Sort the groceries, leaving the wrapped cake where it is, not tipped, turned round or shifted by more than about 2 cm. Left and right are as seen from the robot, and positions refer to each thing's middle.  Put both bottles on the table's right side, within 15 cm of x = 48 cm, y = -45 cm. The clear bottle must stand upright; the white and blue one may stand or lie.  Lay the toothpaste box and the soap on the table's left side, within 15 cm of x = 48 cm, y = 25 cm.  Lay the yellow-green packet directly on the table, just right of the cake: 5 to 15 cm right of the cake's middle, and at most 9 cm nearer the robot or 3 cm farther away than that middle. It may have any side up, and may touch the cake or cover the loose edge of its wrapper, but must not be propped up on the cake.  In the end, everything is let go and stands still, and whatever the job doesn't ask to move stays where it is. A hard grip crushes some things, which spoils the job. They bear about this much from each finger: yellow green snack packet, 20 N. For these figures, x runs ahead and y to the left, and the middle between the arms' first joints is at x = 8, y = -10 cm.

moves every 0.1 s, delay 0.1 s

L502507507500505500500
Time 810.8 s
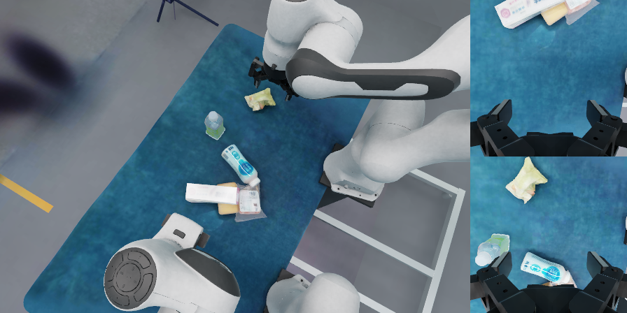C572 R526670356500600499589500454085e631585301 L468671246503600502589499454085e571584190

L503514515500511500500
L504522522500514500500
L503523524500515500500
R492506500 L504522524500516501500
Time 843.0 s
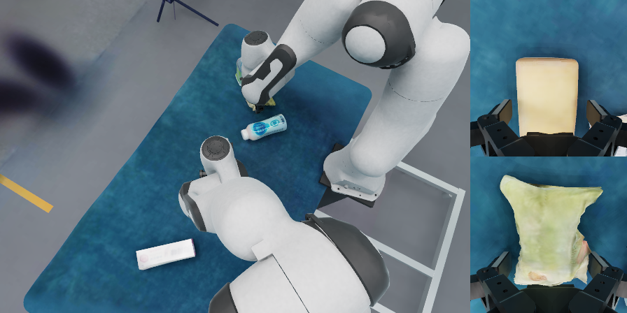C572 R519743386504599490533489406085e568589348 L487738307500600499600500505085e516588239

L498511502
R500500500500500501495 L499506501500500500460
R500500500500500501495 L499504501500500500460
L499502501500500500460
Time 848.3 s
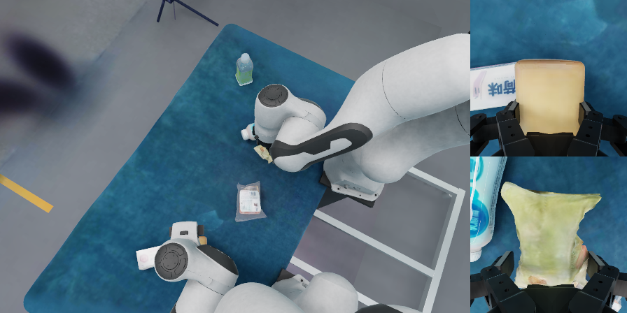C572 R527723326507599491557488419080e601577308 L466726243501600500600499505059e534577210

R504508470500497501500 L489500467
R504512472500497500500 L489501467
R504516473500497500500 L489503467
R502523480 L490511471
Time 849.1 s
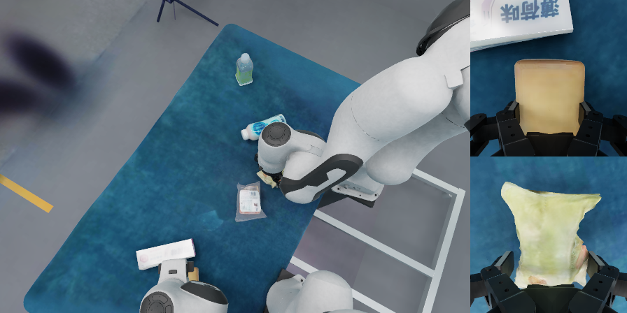C572 R530735308507599491563489423080e587578311 L459732222500600500600500505059e525578209

R500514499 L498516497
R499512500 L498513498
R498508501 L497509499
R499506501 L498507500
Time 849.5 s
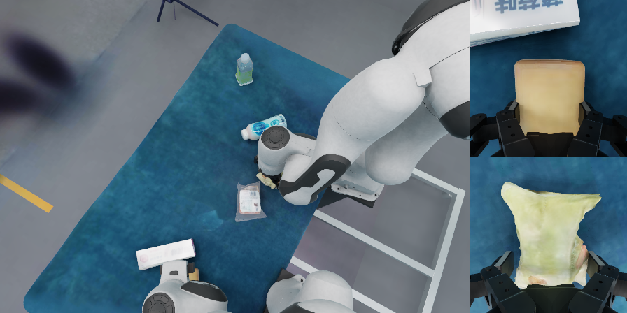C572 R530739308507599491563489423080e580579313 L459737221500600500600500505059e518580211

R500507500 L498508500
R499507500 L498509501
R499507500 L498509501
R499506501 L499507500
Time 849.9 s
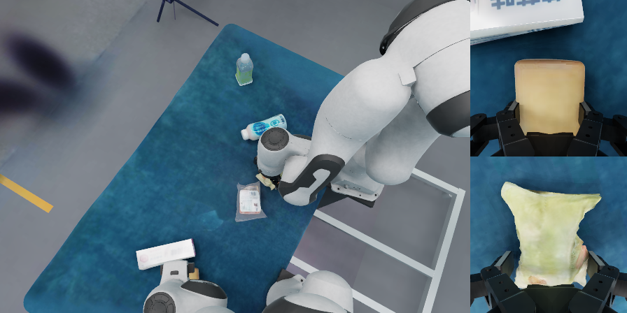C572 R530742308507599491563489423080e576580314 L459740221500600500600500505059e515581212

R500503501 L499503500
hold
hold
hold
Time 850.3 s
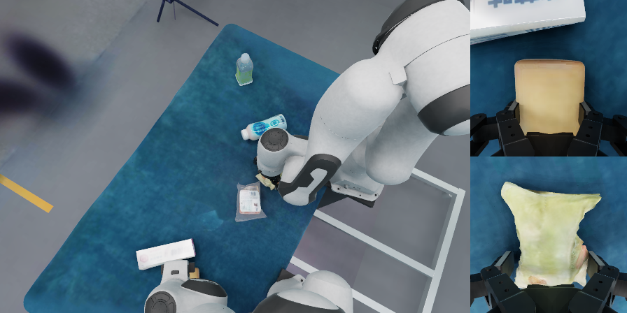C572 R530743308507599491563489423080e574581315 L459741221500600500600500505059e513582213

R499500500500500500505 L499500500500500500526
R499500500500500500505 L499500500500500500526
L499500500500500500526
L500501500500500500520
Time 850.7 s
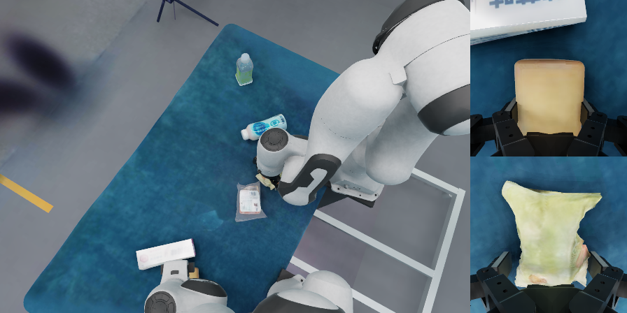C572 R530743308507599491563489423085e574581315 L459741221500600500600500505069e513582213

L501501500500500500512
hold
R495495496 L500493500
R489491491 L500485500
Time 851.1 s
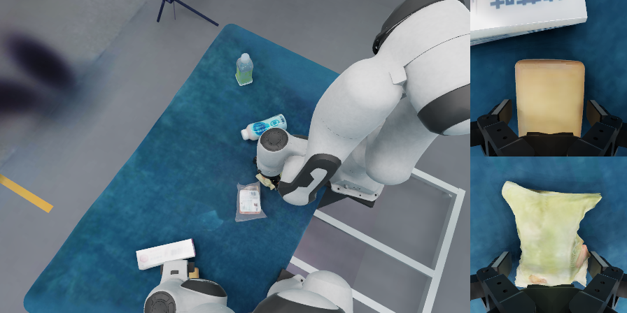C572 R529743308507599491563489423085e575580315 L458740221500600500600500505085e515581212

R489479490 L501473499
R493471493 L503469499
R498466497501500501500 L503468499
R500466498502500501500 L502470499
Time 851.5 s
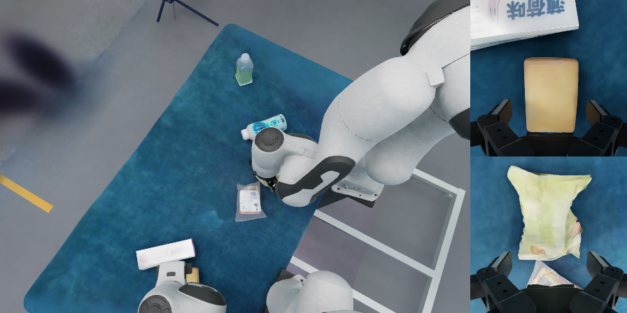C572 R525734305506599491563489423085e586578311 L458730221500600500600500504085e527578208

R502469499503500502500 L501475499
R501468500504500503500 L501479499
R501478500504500503500 L501490500
R503488499 L501497500
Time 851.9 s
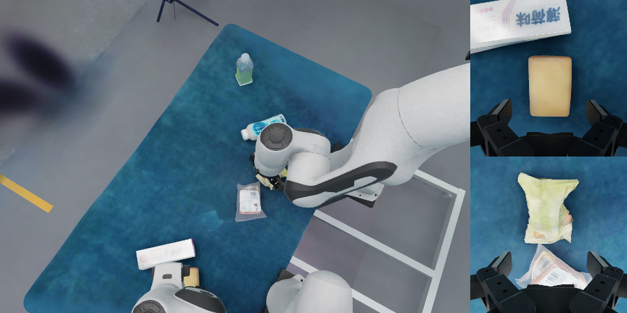C572 R525721305503600496563495423085e606578305 L458720221500600500600500504085e540577203

R501495500501500501500 L501502500
R500494500501500501500
R500491500502500502500
R501493499
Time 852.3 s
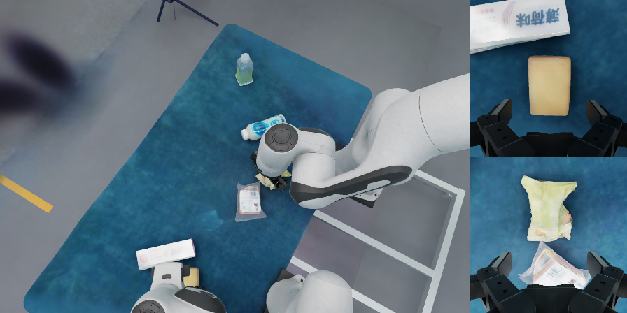C572 R525717305501600498563498423085e613579303 L459719221500600500600500504085e541577203

R501496499
hold
hold
hold
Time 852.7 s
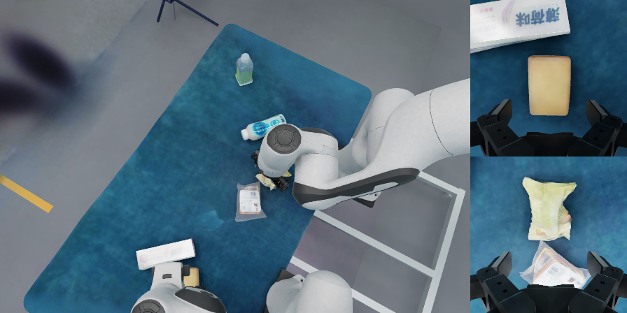C572 R525716305500600500563499423085e616580303 L459719221500600500600500505085e541577203

hold
hold
hold
hold
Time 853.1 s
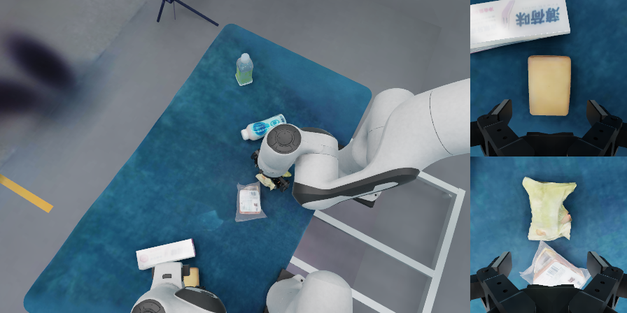C572 R525716305500600499563499423085e616580303 L459719221500600500600500505085e541577203

hold
hold
hold
hold
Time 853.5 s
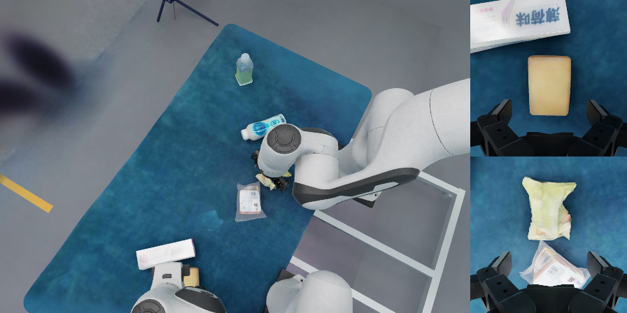C572 R525716305500600499563499423085e616580303 L459719221500600500600500505085e541577203

hold
hold
hold
hold
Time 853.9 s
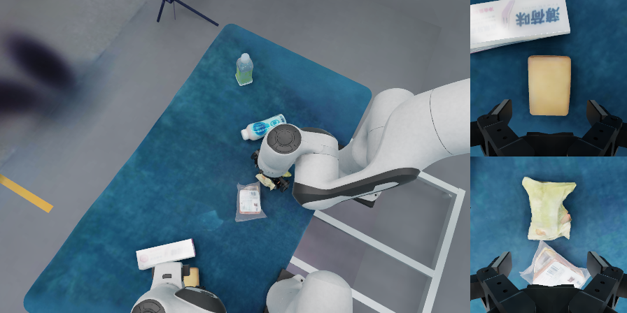C572 R525716305500600499563499423085e616580303 L459719221500600500600500505085e541577203

done
